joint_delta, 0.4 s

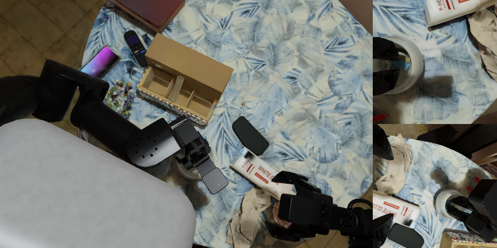R joints -27 -76 46 -124 -4 7 74, 279 -225 183, -21 36 -91, 87 50 0, 92. L joints -26 21 -79 -116 -54 70 -84, 238 -31 54, -6 -21 -98, -97 25 0, 14. Camera 187 -37 917, 13 12 -98, 67 -74 0

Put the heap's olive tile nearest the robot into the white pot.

R500500500500500500500499 L507513513468504529504499
